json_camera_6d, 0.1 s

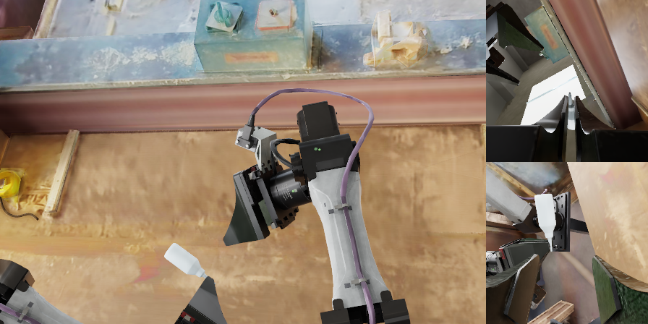R -5 104 960, -82 30 49, 44 -21 87, 60. L -52 197 966, 46 -63 63, -31 55 77, 7. Camera 1089, -18 -51 -84
{"right": {"position": [-0.005, 0.104, 0.960], "rotation": [-0.369, -0.928, -0.041, 0.439, -0.214, 0.873], "gripper": 0.060}, "left": {"position": [-0.052, 0.197, 0.966], "rotation": [0.831, 0.553, -0.058, -0.312, 0.550, 0.775], "gripper": 0.007}}

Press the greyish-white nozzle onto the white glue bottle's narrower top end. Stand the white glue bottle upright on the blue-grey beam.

{"right": {"position": [0.035, 0.100, 0.953], "rotation": [-0.344, -0.939, 0.022, 0.598, -0.201, 0.776], "gripper": 0.060}, "left": {"position": [-0.051, 0.185, 0.954], "rotation": [0.880, 0.452, -0.144, -0.198, 0.625, 0.755], "gripper": 0.000}}
